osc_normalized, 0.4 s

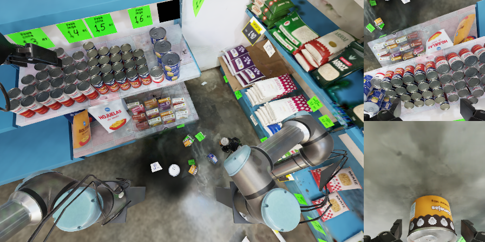R 383 -358 36, 49 42 -77, -64 77 0, 87. L 369 366 930, 47 1 -88, -1 100 1, 88. Camera 73 -4 1254, 38 0 -93, 1 -100 1

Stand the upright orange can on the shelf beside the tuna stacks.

[0.005, 0.001, -0.001, 0.000, 0.000, 0.000, -0.09, 0.000, 0.000, 0.000, 0.000, 0.000, 0.000, -1.00]
